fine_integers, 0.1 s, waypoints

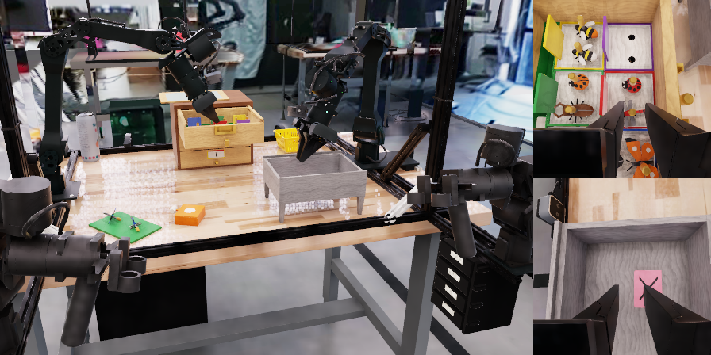R -218 -158 136, -11 47 -87, 99 -5 -15, 18. L -1 18 193, 0 -52 -85, -100 1 -1, 18. Camera -1255 228 503, 90 -26 -36, -27 -96 0
-21818,-15832,13593,-19719,-18160,-3470,1802,-138,1774,19262,19017,-19195,5463,1816

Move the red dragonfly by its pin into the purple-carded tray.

-21806,-15846,13590,-19696,-18254,-3550,1834,-122,1829,18375,19098,-19123,5495,1770
